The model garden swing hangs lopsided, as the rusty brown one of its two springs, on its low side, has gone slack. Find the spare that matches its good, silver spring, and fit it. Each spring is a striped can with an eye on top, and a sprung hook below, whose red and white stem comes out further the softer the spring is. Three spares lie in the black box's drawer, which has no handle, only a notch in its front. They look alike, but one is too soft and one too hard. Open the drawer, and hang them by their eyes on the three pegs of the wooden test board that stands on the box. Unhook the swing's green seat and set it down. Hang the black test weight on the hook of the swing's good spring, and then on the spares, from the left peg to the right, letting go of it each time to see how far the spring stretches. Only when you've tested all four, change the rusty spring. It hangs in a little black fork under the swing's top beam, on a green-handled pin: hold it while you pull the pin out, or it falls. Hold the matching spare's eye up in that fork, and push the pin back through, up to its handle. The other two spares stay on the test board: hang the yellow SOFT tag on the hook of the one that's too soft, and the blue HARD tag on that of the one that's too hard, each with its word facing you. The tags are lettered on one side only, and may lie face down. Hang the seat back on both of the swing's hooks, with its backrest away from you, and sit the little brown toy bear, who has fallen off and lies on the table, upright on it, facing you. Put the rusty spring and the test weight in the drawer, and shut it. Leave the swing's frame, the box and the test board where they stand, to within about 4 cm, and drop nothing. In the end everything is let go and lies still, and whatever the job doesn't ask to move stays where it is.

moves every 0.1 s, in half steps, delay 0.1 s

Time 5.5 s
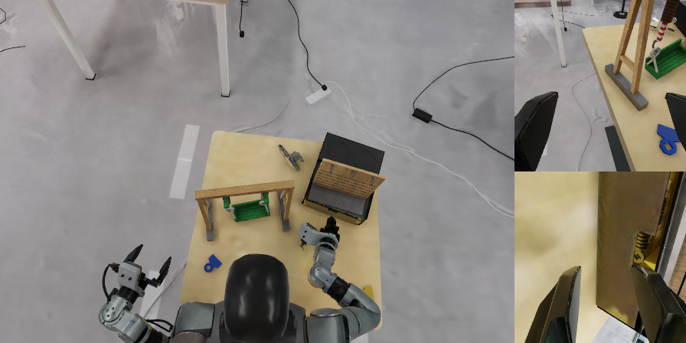C566 R567761321528562573522422558035e575724254 L438725291539528587592496460082e453733227

R498484511508500499500
R498482511508498499500
R498484511506498499500
R498482513508498499500
R500482512508500499500
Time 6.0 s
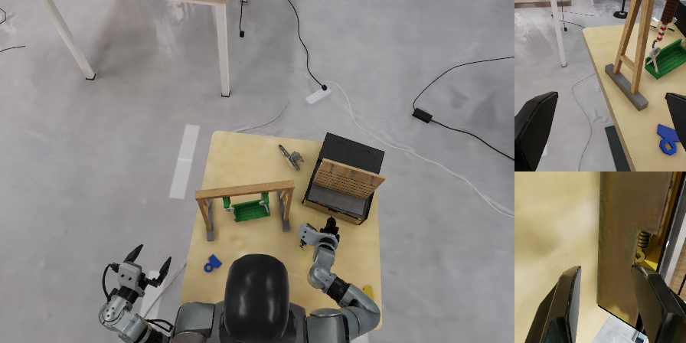C566 R568762321529562573521421558035e575724254 L438725291539528587592496460082e453733227

R500482512508500499500
R500482510506500499500
R498482513508498499500
R496482513508498499500
R498482513508498499500
R500482510506500499500
R498482511508498499500
R498482511508498499500
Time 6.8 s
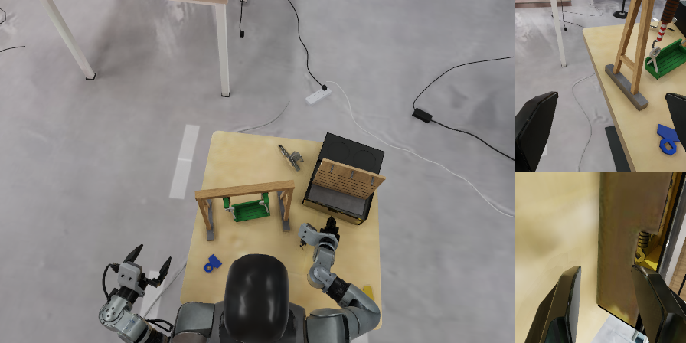C566 R568762321529562573521422558035e575724254 L438725291539528587592496460082e453733227

R498482513508498499500
R498482513508498499500
R498482513508500499500
R498480513508500499500
R500482512508500499500
R498482511506498499500
